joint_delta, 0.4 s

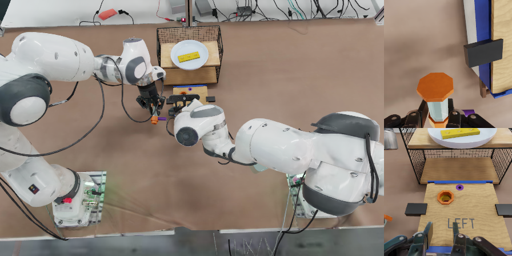R joints -57 -39 123 -121 -31 156 103, 324 39 142, 70 0 -71, 1 -100 0, 31. L joints -43 13 4 -129 -25 127 -9, 320 177 106, -36 -10 -93, -17 -97 17, 27. Camera -185 17 1055, 40 -1 -91, -4 -100 -1

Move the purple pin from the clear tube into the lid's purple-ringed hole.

R500500500500500500500499 L512364492412447549715473
